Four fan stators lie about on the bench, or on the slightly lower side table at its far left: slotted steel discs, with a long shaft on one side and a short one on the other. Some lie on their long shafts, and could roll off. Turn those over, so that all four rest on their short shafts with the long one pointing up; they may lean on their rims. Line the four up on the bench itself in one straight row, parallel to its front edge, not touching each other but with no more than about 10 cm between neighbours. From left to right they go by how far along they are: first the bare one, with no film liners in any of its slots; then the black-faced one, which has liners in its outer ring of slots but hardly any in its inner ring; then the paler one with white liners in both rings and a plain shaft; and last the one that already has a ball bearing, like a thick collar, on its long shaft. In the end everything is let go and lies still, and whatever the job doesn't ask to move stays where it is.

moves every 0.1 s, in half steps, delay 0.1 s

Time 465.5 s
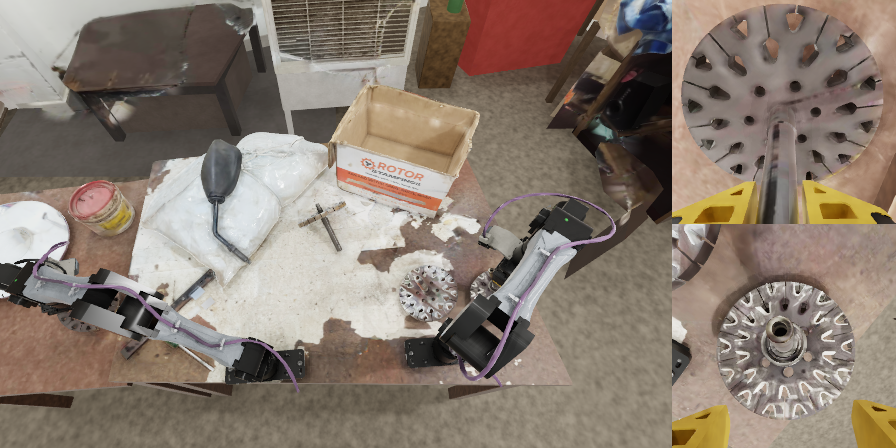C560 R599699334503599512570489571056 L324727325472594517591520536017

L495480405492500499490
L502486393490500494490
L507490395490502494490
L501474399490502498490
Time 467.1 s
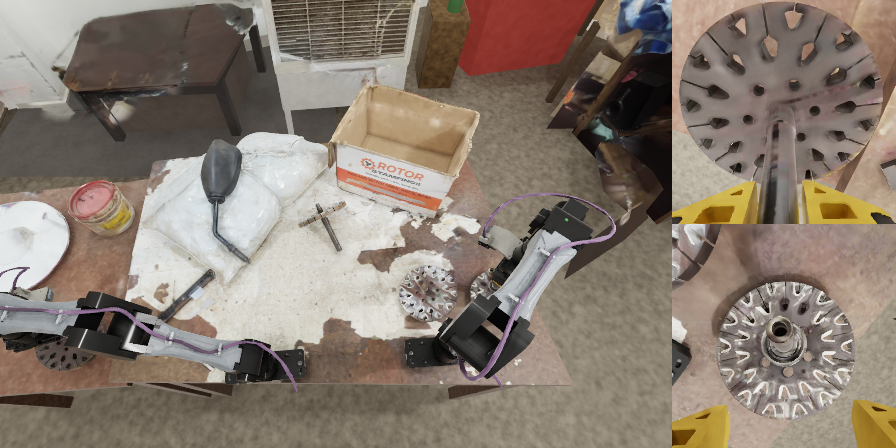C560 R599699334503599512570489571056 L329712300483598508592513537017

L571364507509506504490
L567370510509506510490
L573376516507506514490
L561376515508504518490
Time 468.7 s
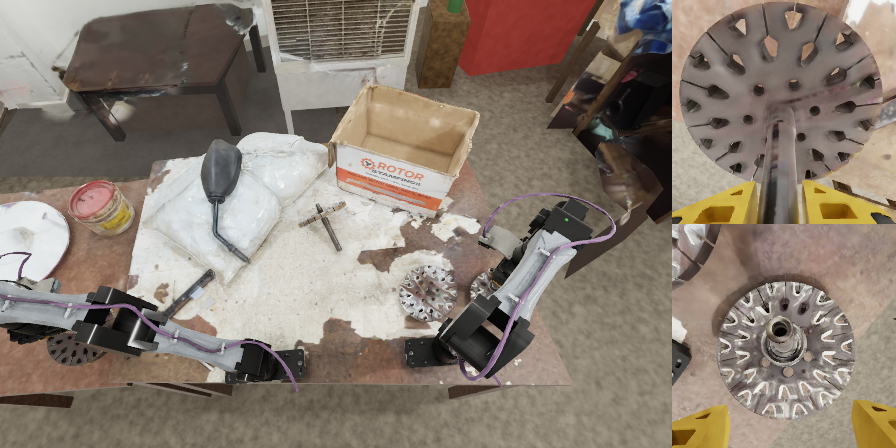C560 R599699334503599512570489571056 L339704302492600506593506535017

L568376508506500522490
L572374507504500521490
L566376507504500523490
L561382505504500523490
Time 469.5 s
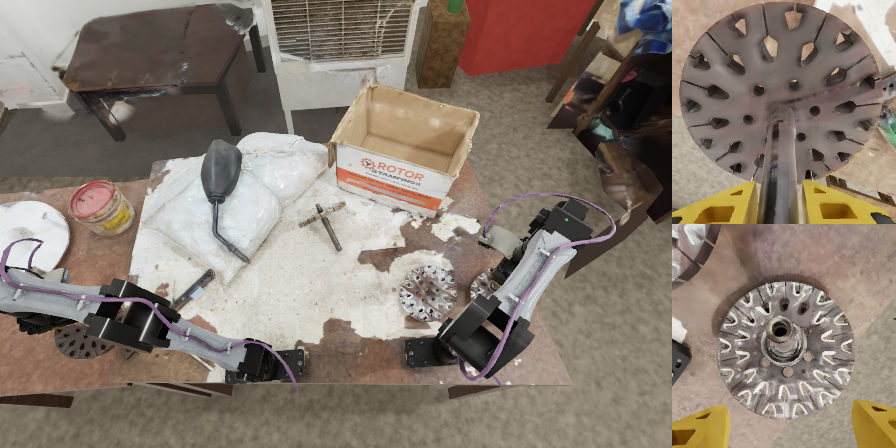C560 R599699334503599512570489571056 L348698305491600504593507535017

L548398500503498525490
L541402499505500526490
L538404496505500526490
L535408494504500523490
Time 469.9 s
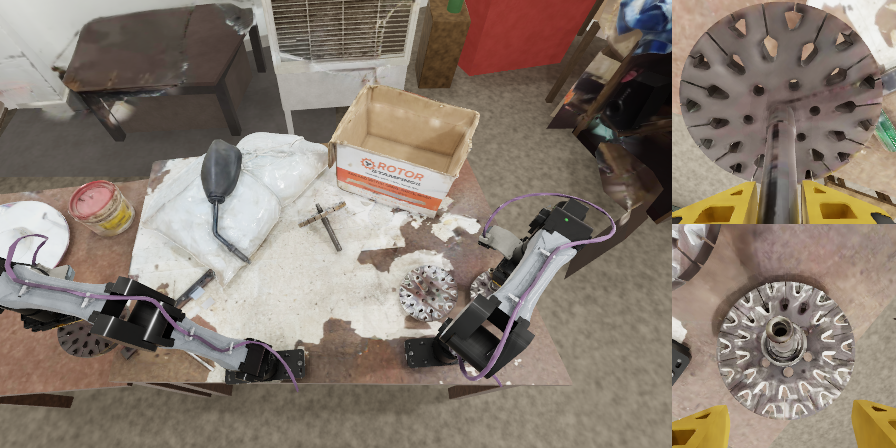C560 R599699334503599512570489571056 L350696306490599504593508535017

L530410495504500523490
L528410494504500523490
L528412494504500523490
L528410494506500524490
L528410494506500524490
L528410494506500524490
L528410494506500524490
L528410494506500524490
L528414494504500521490
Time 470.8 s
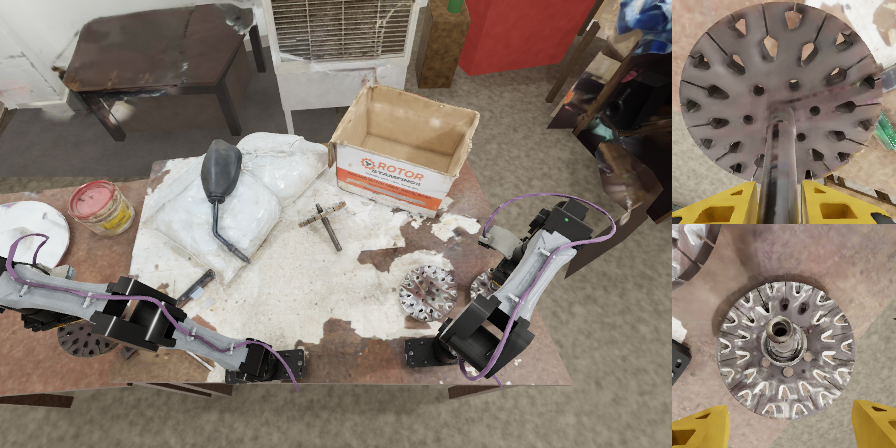C560 R599699334503599512570489571056 L351695306489599504593509535017

L527418496504500521490
L526424495505500519490
L526424495505500519490
L526424495503500519490
L526424495503500519490
L526424495503500519490
L526424495505502519490
L526424495505502519490
L526426495503502519490
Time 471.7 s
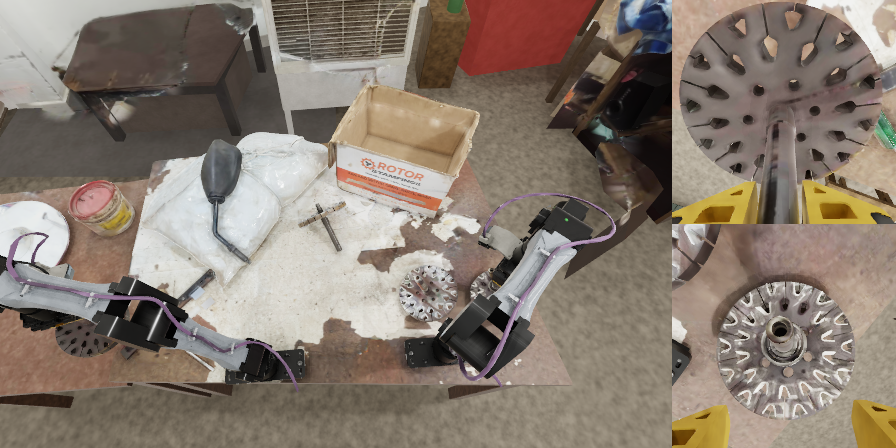C560 R599699334503599512570489571056 L351694306488599504593510536017

L523430496503502519490
L521436496504502517490
L520438497504500517490
L519438497504502517490
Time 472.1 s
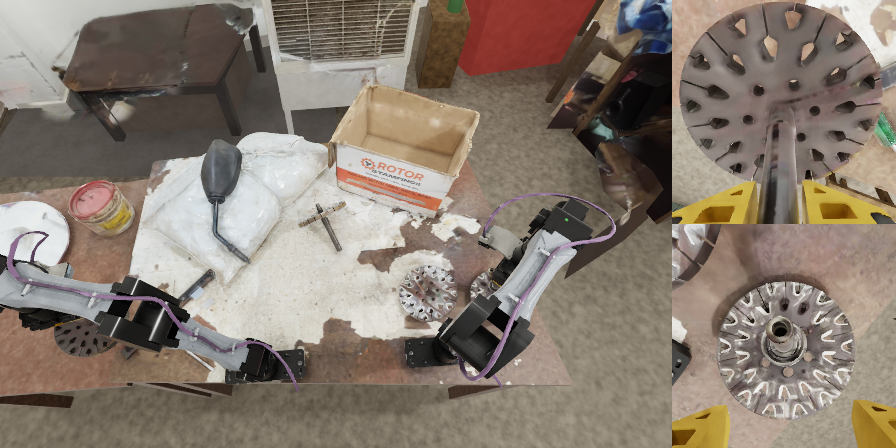C560 R599699334503599512570489571056 L352693306488599504593510536017

L519438497504502517490
L519438497504502517490
L519438497504502517490
L519438497504502517490
L519438497504502517490
L516440498504502517490
L514446497502502516490
L512450498503502514490
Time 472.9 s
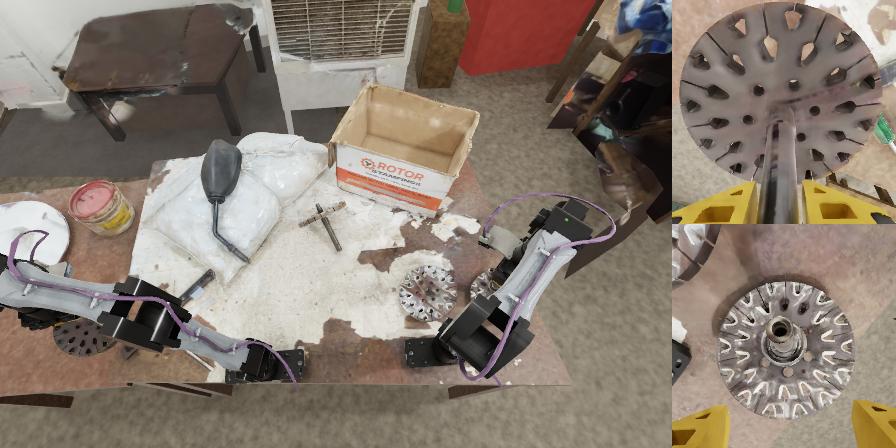C560 R599699334503599512570489571056 L353691305487599504593511536017

L510454497503502514490
L509454499503502514490
L509454499502502516490
L507452499504500517490
L507454499502502516490
L507454499502502516490
L507454499504502517490
L500500500500500500490
hold
L493502497
L483506495
L473510492
L466512489
L459516490
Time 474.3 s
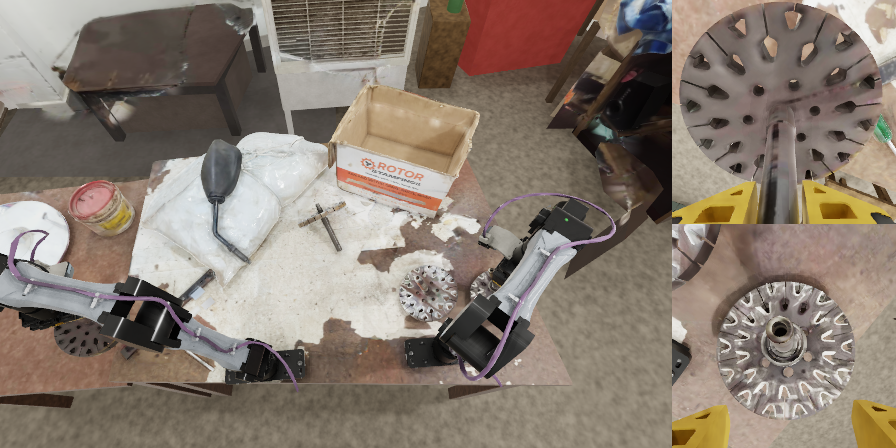C560 R599699334503599512570489571056 L353691305488599504593510536017

L451516487
L449514486
L450510484
L452508485502502505490
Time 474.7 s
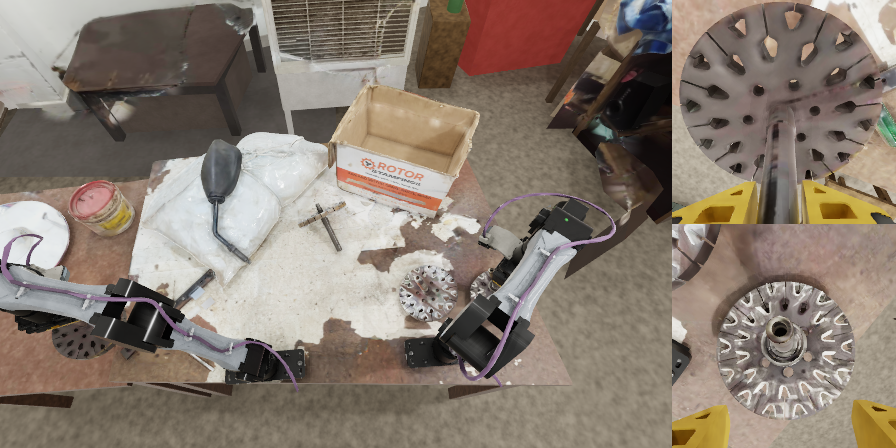C560 R599699334503599512570489571056 L349694304489599504593509537017

L454508486502504505490
L456508487
L459508488
L470506490
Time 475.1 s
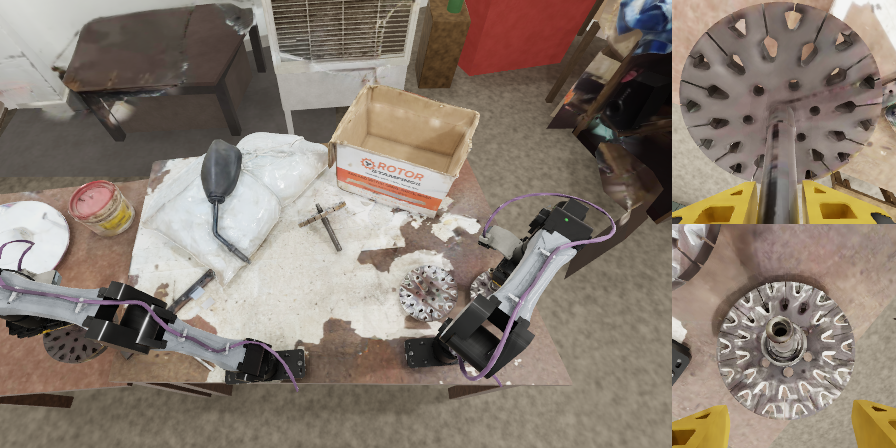C560 R599699334503599512570489571056 L343697302488599504592510537017

L479502494
L489496496
L488494497
L488494497
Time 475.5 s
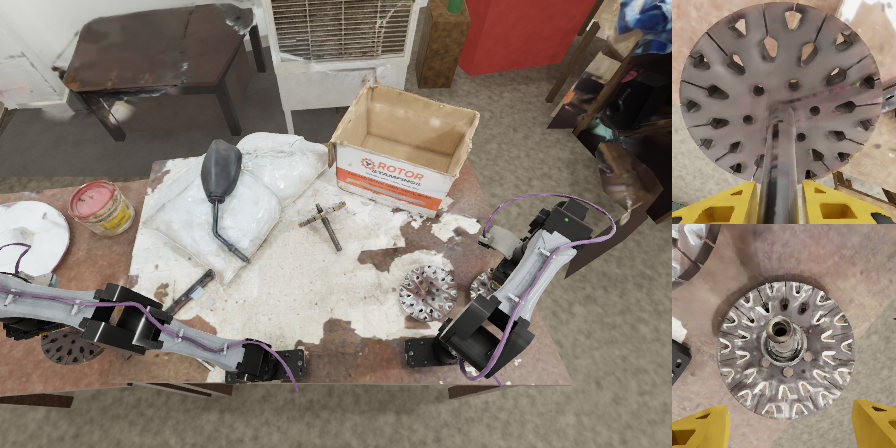C560 R599699334503599512570489571056 L342698302488599503593510536017

L488494497
L486494497
L486494497
L503482503
L541458516504502506490
L578436525506502507490
L595428525506502507490
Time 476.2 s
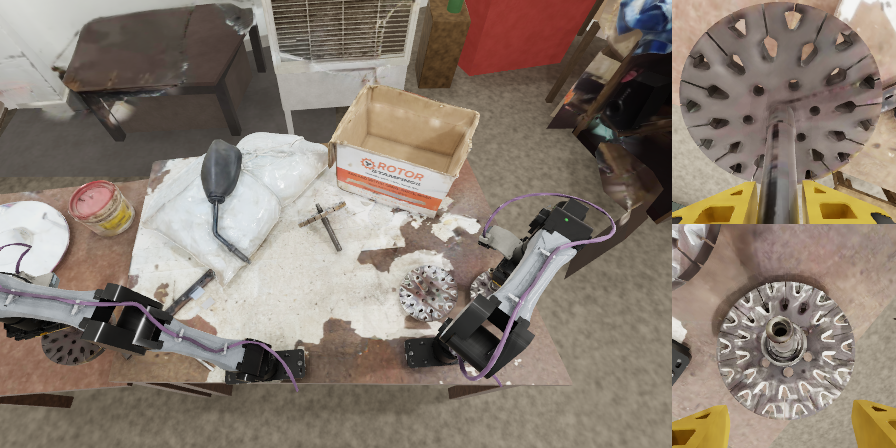C560 R599699334503599512570489571056 L343698302489599503593509536017

L582418522507502509490
L554416515507502514490
L526432506507498516490
L509454499505498515490
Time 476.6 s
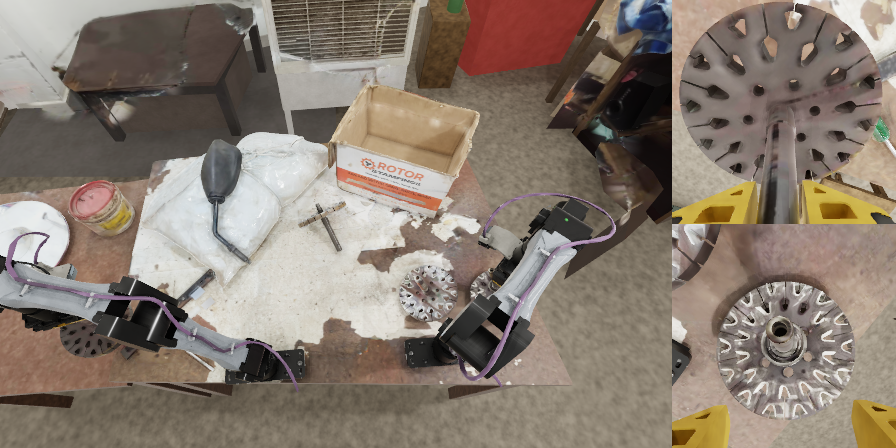C560 R599699334503599512570489571056 L353692306490599505594508534017

L504468495504498510490
L502472494503498510490
L501472496503498510490
L503470497503498510490
L501472496503498510490
L502472494503498510490
L502470494503498510490
L501470496503498510490
L503470497503498510490
L501470496503498510490
L502472494503498510490
L531474487502496505490
L561478481499494502490
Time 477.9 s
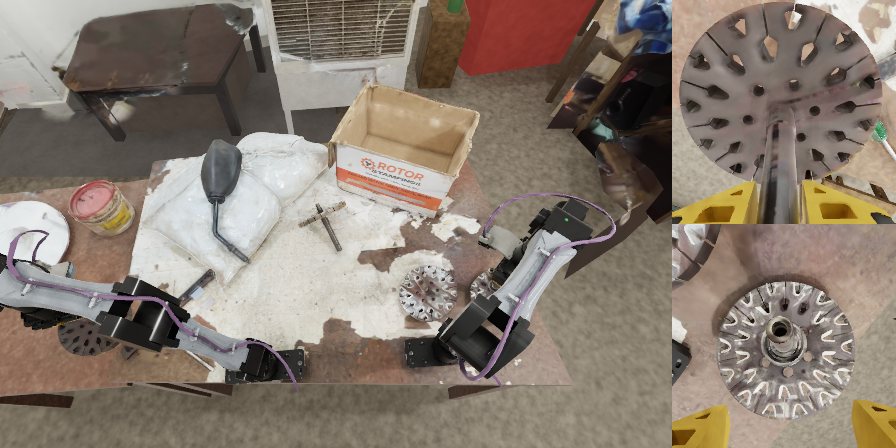C560 R599699334503599512570489571056 L354692306490599505593508535017

L589480475497492497490
L584470478497494497490
L590466473496492494490
L590472473494490493490
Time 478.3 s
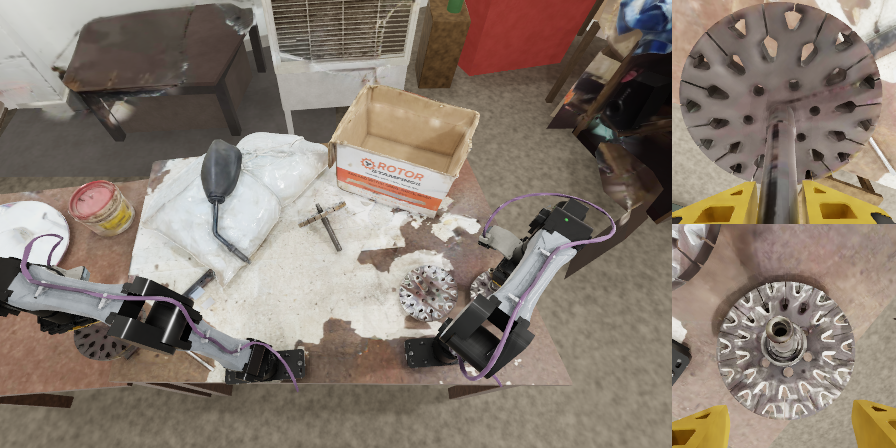C560 R599699334503599512570489571056 L363693304494600503593505537017

L597484472494490489490
L583490475494492489490
L592496481491492484490
L600500486491492479490
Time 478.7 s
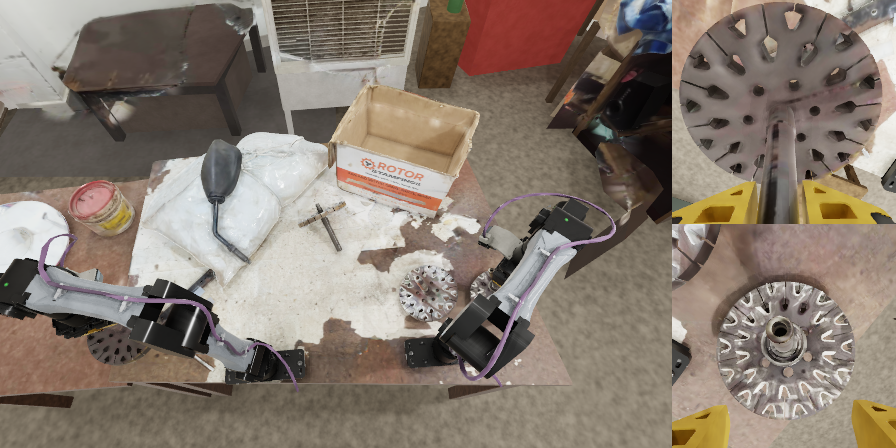C560 R599699334503599512570489571056 L373691301495600502591504541017

L613504491490492477490
L595502493491494479490
L598504502492494482490
L605508507490494481490
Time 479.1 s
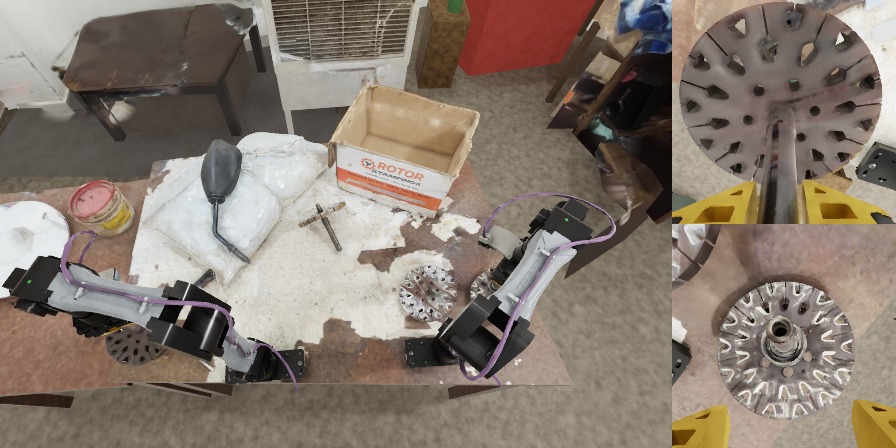C560 R599699334503599512570489571056 L383691302498600500590502543017

L617512514490492481490
L596510508490492481490
L594512512492490482490
L592516517491488484490
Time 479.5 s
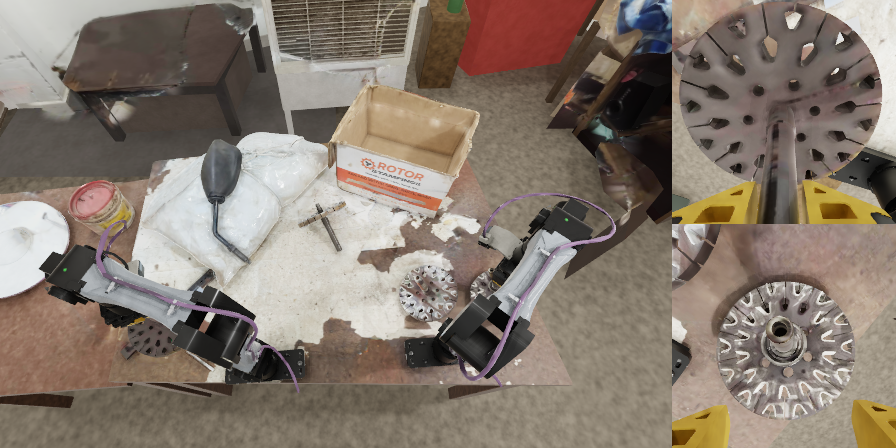C560 R599699334503599512570489571056 L395691307497600500590502543017

L600522525490488487490
L580518515491490486490
L578518514489488485490
L580520517487488484490
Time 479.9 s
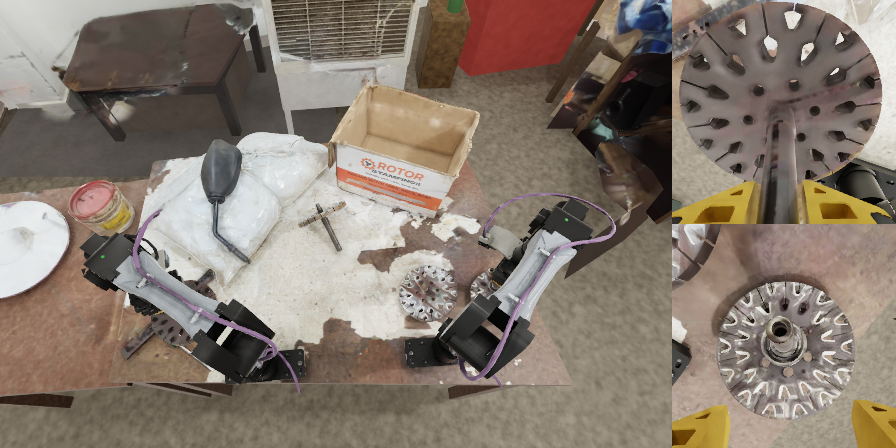C560 R599699334503599512570489571056 L407692313497600502590502544017

L585524519484488487490
L572522509484488485490
L574520510484486485490
L577520511482486486490
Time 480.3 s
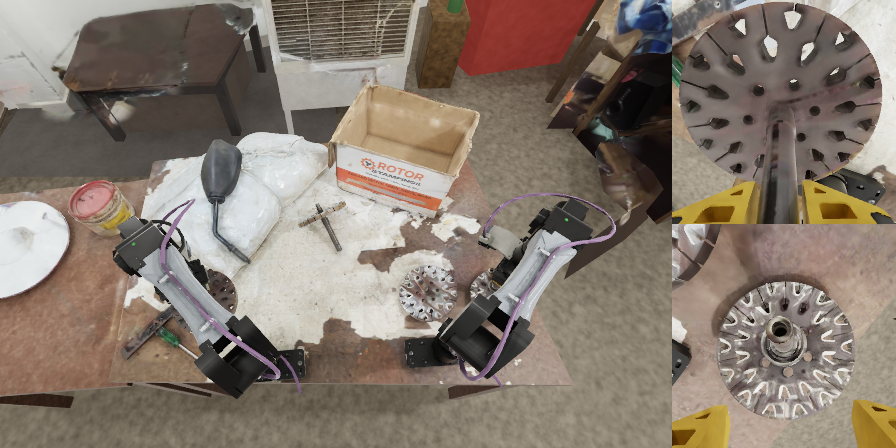C560 R599699334503599512570489571056 L418692320497600504589501545017

L583522514478488491490
L568522503478488491490
L566520502479486494490
L568520503478486500490
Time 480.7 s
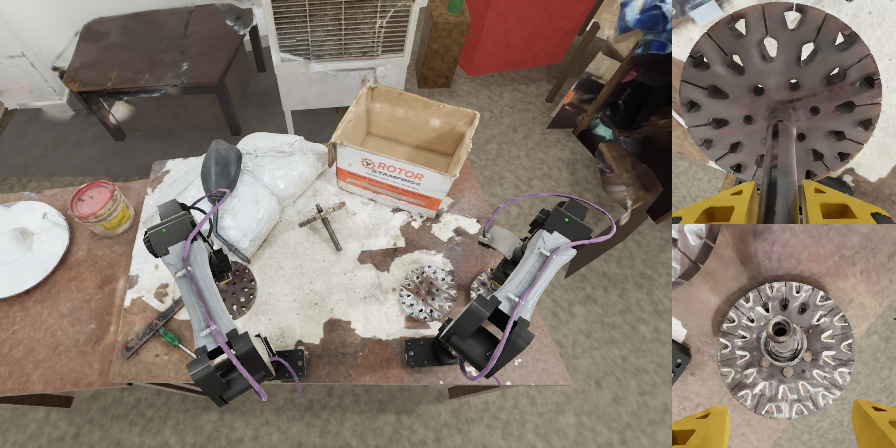C560 R599699334503599512570489571056 L429693326497600504590501544017

L573520505476488507490
L555520498476488506490
L552530495470484510490
L550542492461484517490
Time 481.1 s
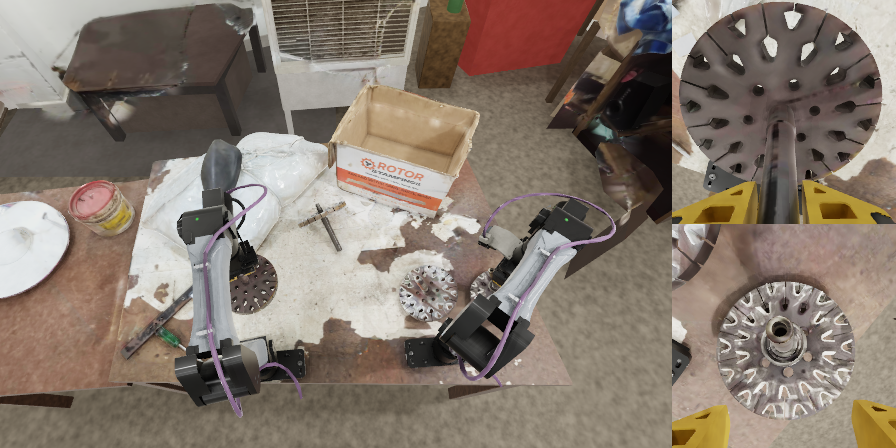C560 R599699334503599512570489571056 L443693331497600504590500543017

L547548491456488523490
L540572481444488527490
L526590467437486533490
L502578462444486534490
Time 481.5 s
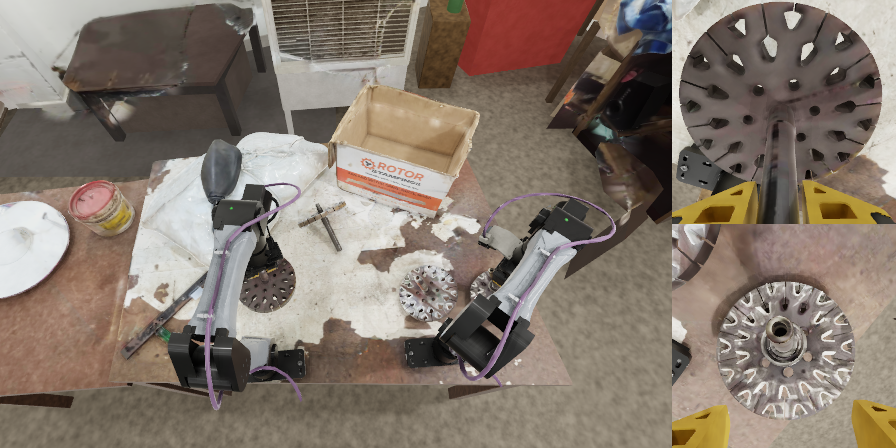C560 R599699334503599512570489571056 L454697334493600498590507543017

L478572446443488535490
L461564431442490537490
L455562424443494535490
L452564421444498534490
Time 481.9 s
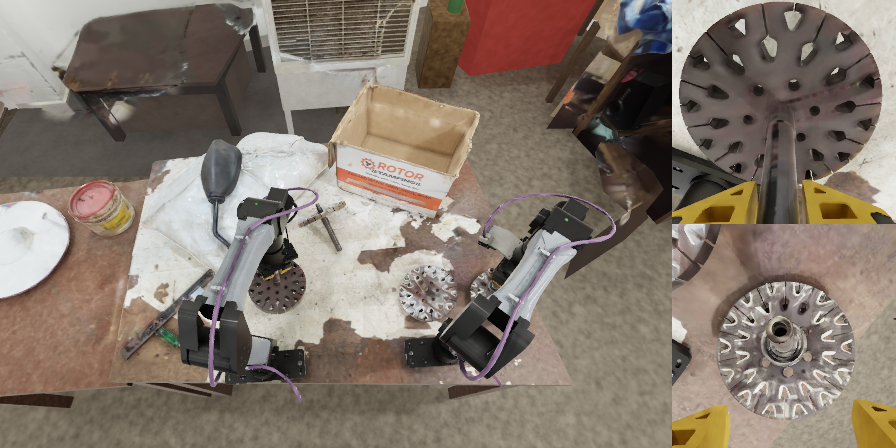C560 R599699334503599512570489571056 L458708336491599491587512548017

L455558418443500529490
L460552417446502528490
L467544420444502534490
L474538421441504541490
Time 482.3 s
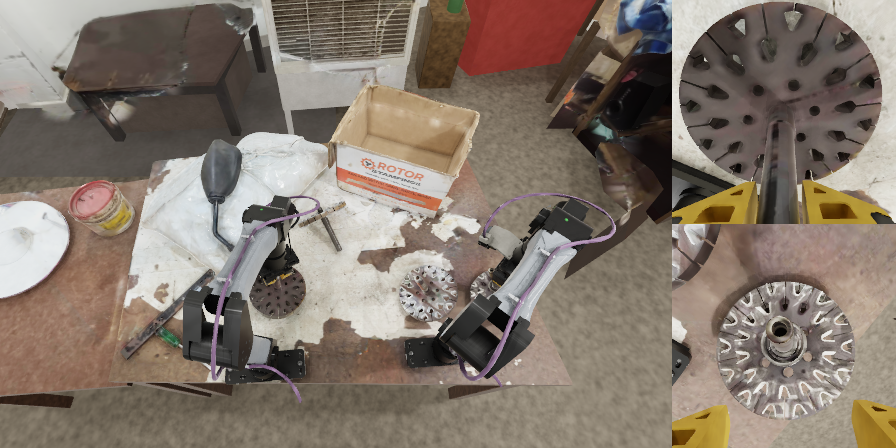C560 R599699334503599512570489571056 L458714336490599490586514548017

L482540426438504557506
L489542435437504567500
L487526441445500556539
L480510447457496539539
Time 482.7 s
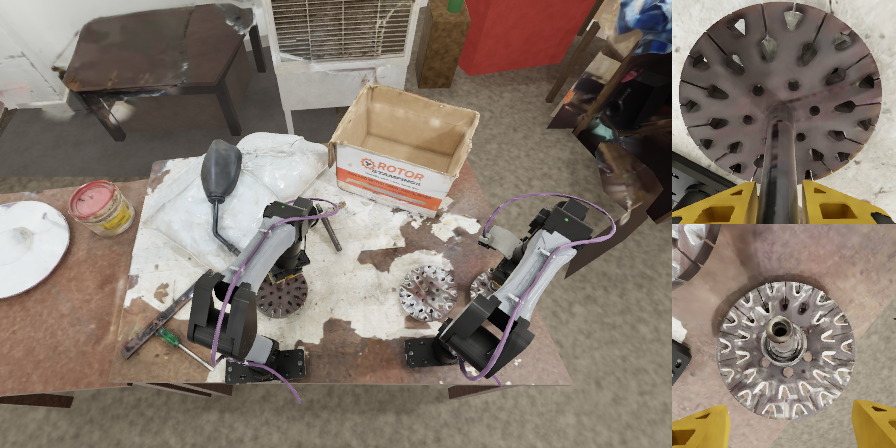C560 R599699334503599512570489571056 L463715337477596488585526545025

L475482454471494525522
L478468457477496519500
L482458458481496514500
L488462459481498514500
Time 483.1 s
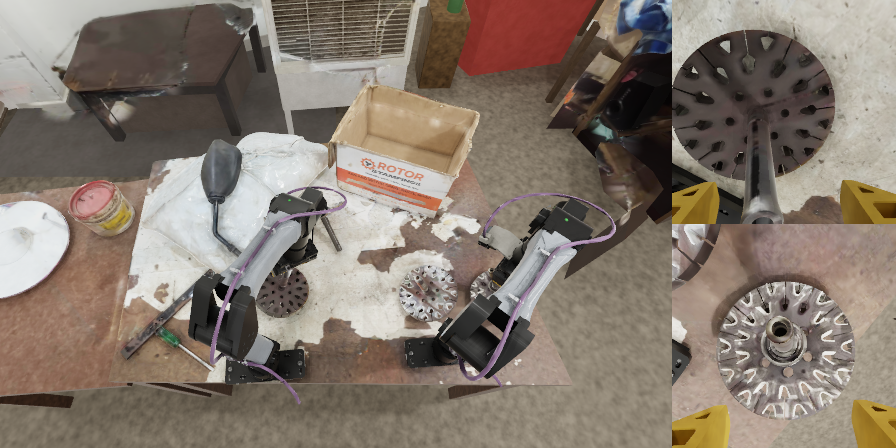C560 R599699334503599512570489571056 L467706342480598501585516551055

L491474462480498513500
L496486466480498513500
L487518458467498517500
L478548452457498522500
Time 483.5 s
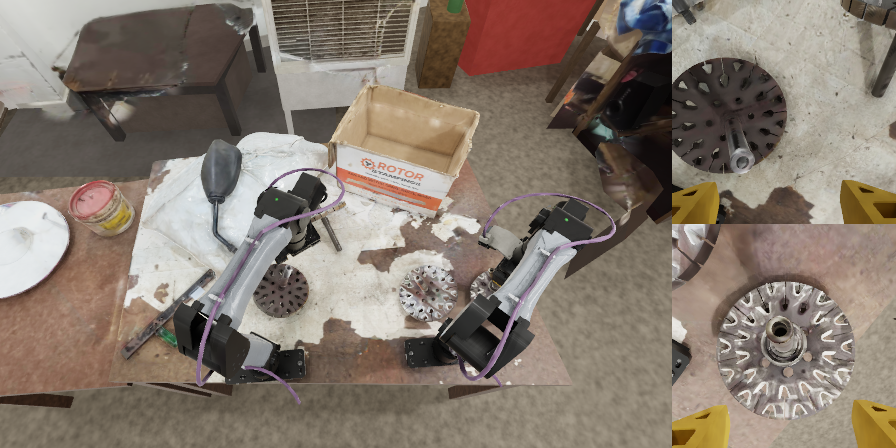C560 R599699334503599512570489571056 L471690346490597521585497553055

L471572448448498527500
L471578448445498530500
L471578448445500530500
L471578448445500530500
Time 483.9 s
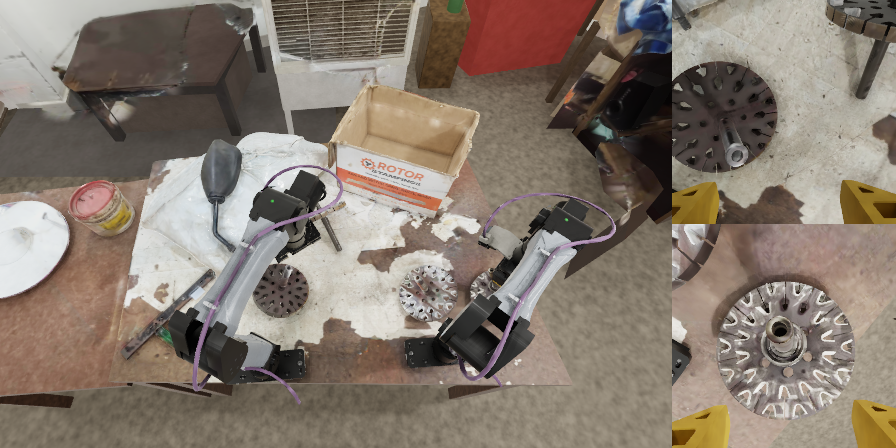C560 R599699334503599512570489571056 L472688346491597524585495553055

L472578450446500528500
L472578450448500529500
L472578450448500529500
L472578450448500529500
L472578450448500529500
L472578450448500529500
L474576453448500529500
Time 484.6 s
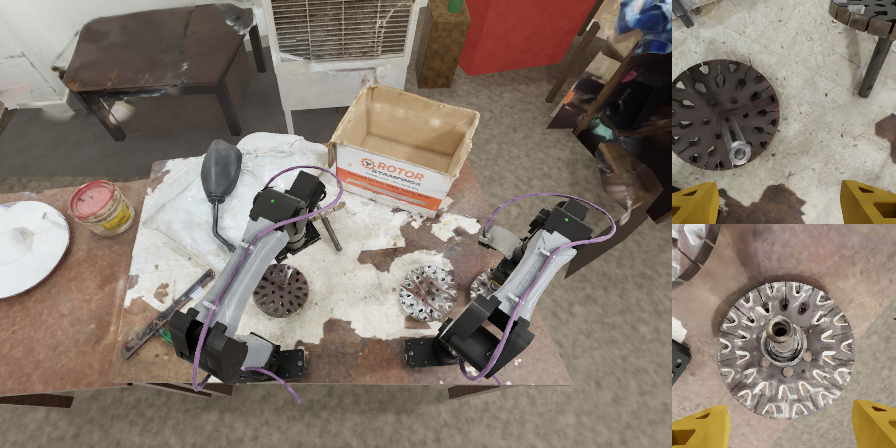C560 R599699334503599512570489571056 L471688345490597522585496553055

L475568460453500526500
L481550471464500520500
L484538476472500517500
L484536476473500515500
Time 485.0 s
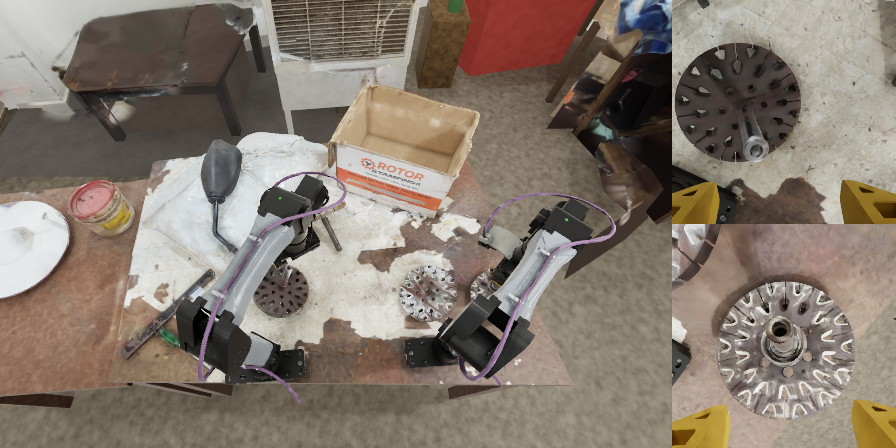C560 R599699334503599512570489571056 L470693343486598513585505553055

L484536476473500515500
L484536476473500515500
L484536476473500515500
L484536476473500515500
L486532481477500515500
L490522487483500510500
L492508493491500507500
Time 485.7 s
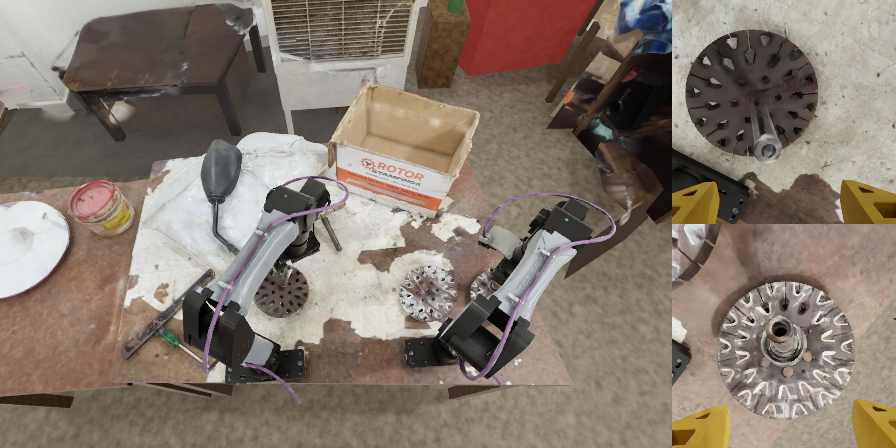C560 R599699334503599512570489571056 L469697341481598503584515552055

L493502495496500505500
L494502498
L494502498
L496502500
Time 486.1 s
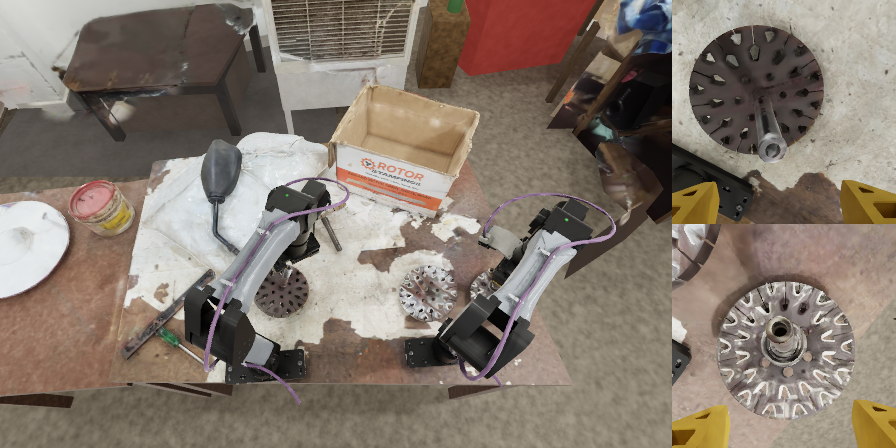C560 R599699334503599512570489571056 L469697340481598502584515552055

L494502498
L494502498
L496502500
L494502500
L494502498
L494502498
L496502500
L501502507496516505500
L507504514493532506500
L513504520491546505500
L517502526493556506500
L519496533496560505500
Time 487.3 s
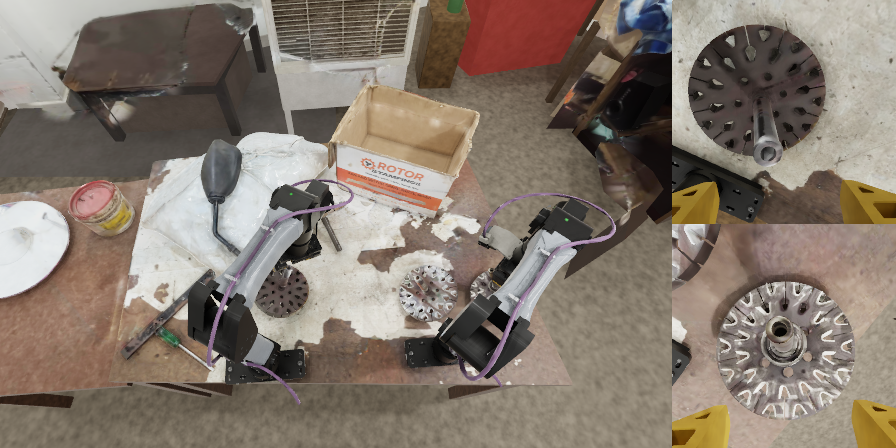C560 R599699334503599512570489571056 L470699341479598499590520538055

L521492539497562503500
L522492541499562504500
L524494542499562504500
L525494540499562504500
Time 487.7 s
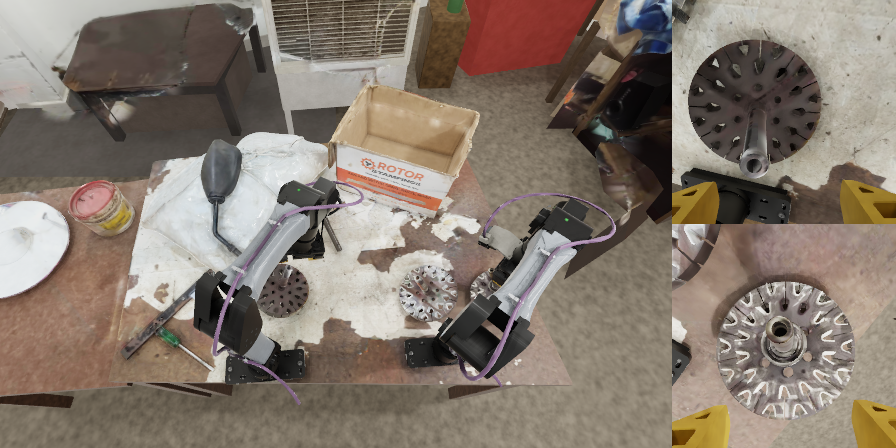C560 R599699334503599512570489571056 L472699343477597501597522511055

L526494543499562502500
L525496545499562502500
L525496545499562502500
L525496545499562502500
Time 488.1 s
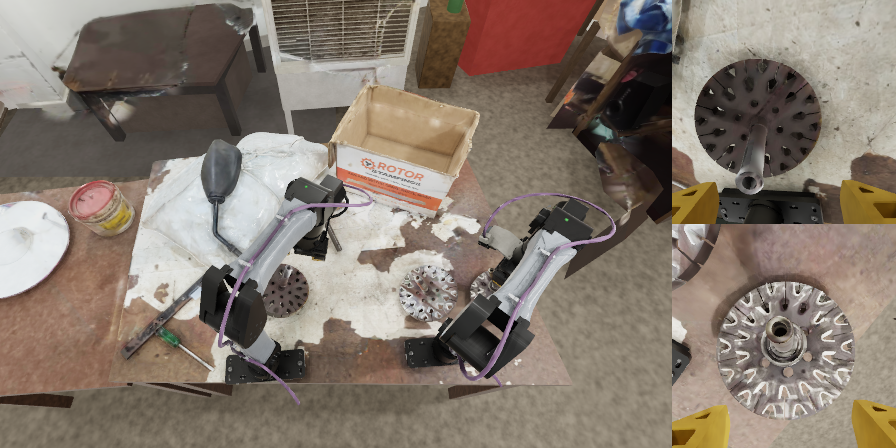C560 R599699334503599512570489571056 L474699346477597502596523487055

L526496543499562502500
L526494543499562504500
L528496543499564504500
L528496543499564504500
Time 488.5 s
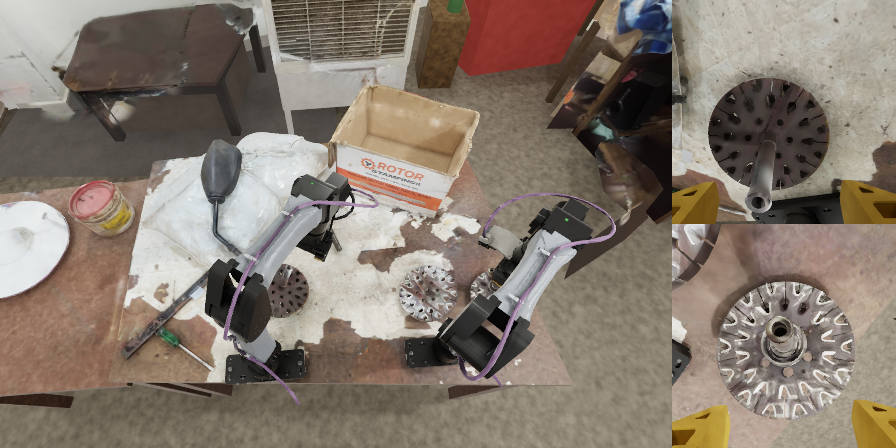C560 R599699334503599512570489571056 L476699349476597504589523460055

L526496543497562503500
L528496543497562503500
L528496543499562504500
L529498540499562504500
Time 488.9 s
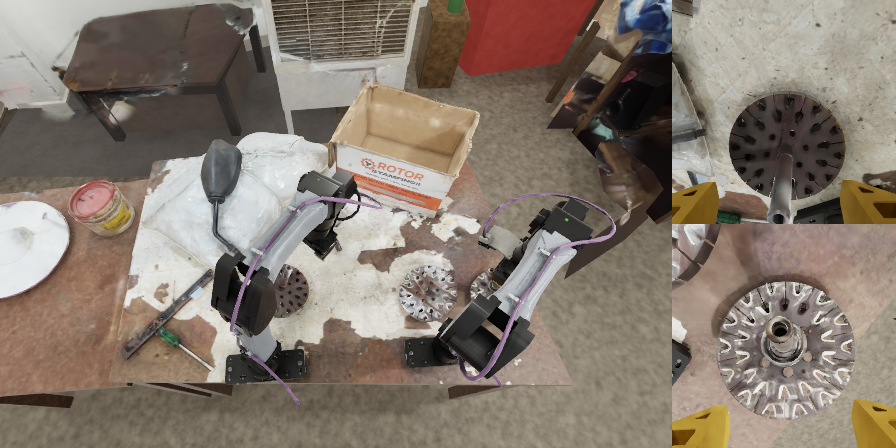C560 R599699334503599512570489571056 L479699353476597505574522436055

L529498540499562504500
L531496542497562503500
L531498542496562505500
L531498542496562505500
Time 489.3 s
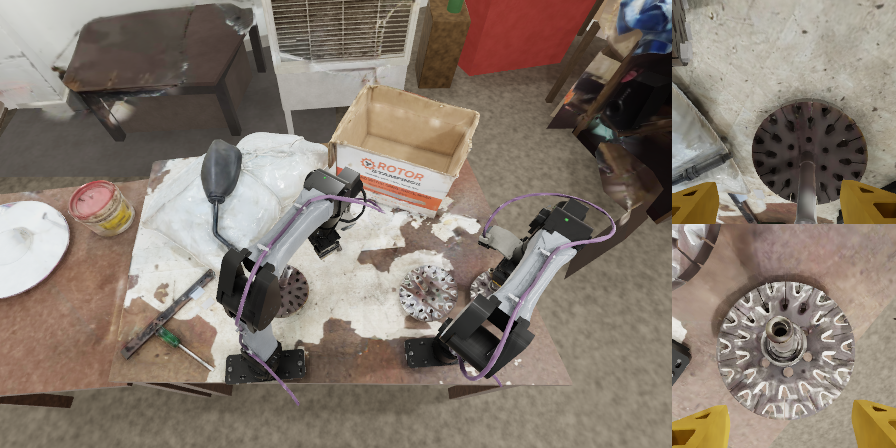C560 R599699334503599512570489571056 L482699356475597507553520418055

L529500540496562505500
L529498540496562505500
L529498540496562505500
L532498539496564505500
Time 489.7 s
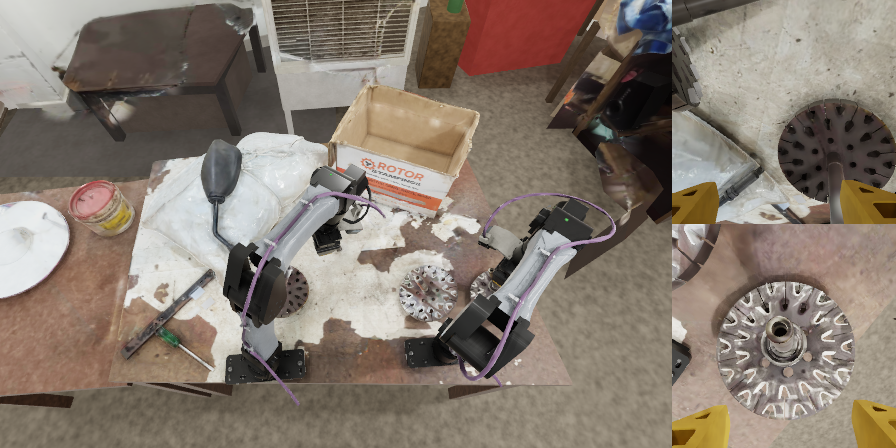C560 R599699334503599512570489571056 L484700359475596509528516406055

L533500537496562505500
L533500537495562507500
L535500537497562507500
L535502537495562507500
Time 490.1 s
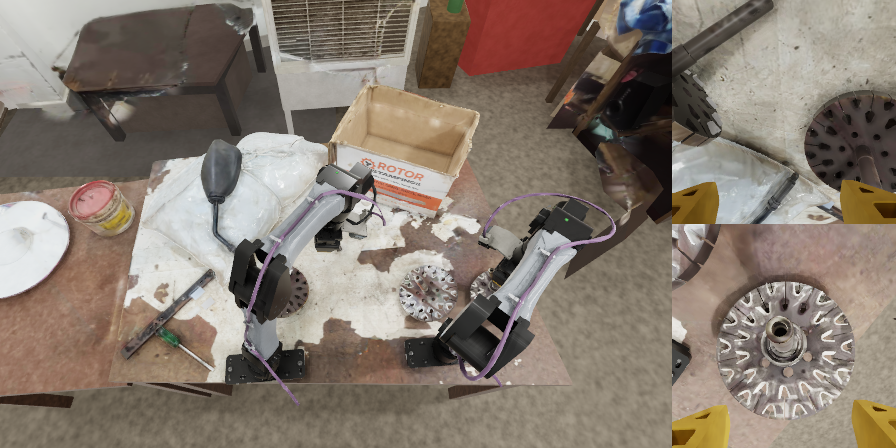C560 R599699334503599512570489571056 L487700362474596511501512401055

L535502537495562507500
L535502537495562507500
L535502536495562507500
L536502534495562507500
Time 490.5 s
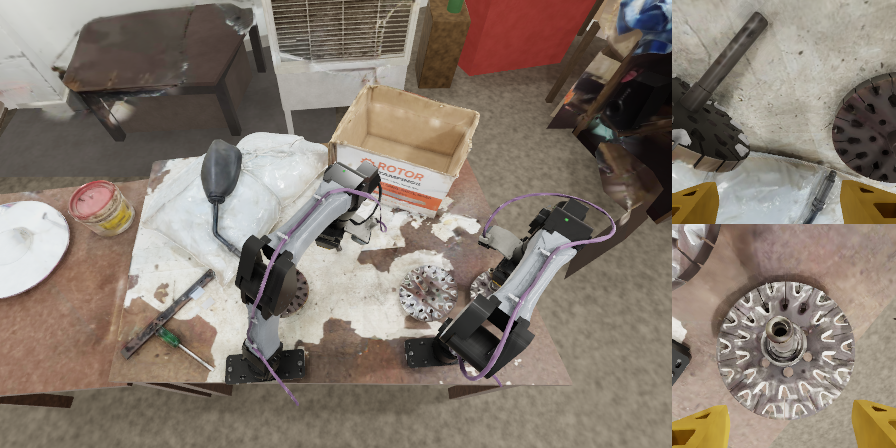C560 R599699334503599512570489571056 L491701365474596513474506404055

L539504533494562509500
L539504531494562509500
L539506531494562509500
L538506528494558509500
